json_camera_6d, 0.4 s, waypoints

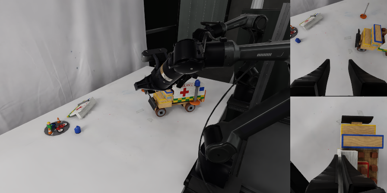R 152 -55 790, -37 87 32, -27 -43 86, 5. L 23 -27 600, -32 30 90, 90 -22 39, 35. Camera 497, 0 -88 -47
{"right": {"position": [0.152, -0.055, 0.790], "rotation": [-0.891, -0.229, -0.393, -0.268, -0.433, 0.861], "gripper": 0.005}, "left": {"position": [0.023, -0.027, 0.600], "rotation": [-0.311, -0.930, 0.196, 0.895, -0.217, 0.389], "gripper": 0.035}}

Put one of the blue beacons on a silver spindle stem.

{"right": {"position": [0.148, -0.049, 0.794], "rotation": [-0.887, -0.221, -0.406, -0.278, -0.447, 0.850], "gripper": 0.000}, "left": {"position": [0.023, -0.027, 0.600], "rotation": [-0.311, -0.930, 0.196, 0.895, -0.217, 0.390], "gripper": 0.036}}
